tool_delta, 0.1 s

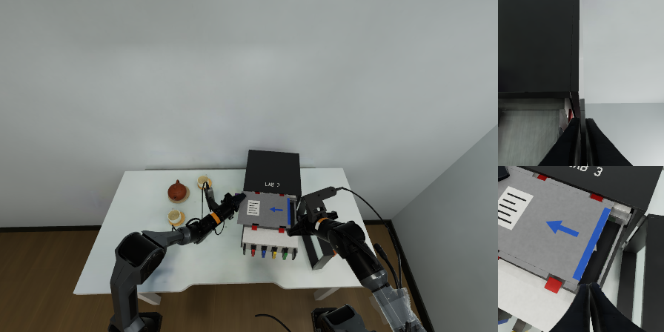R 176 661 328, -22 78 58, 93 0 36, 0. L -21 758 471, 72 3 69, 1 -100 3, 3. Camera 945, 1 77 64, 100 -1 0

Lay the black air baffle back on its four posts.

R494497501503505496501 L500500500500500500497
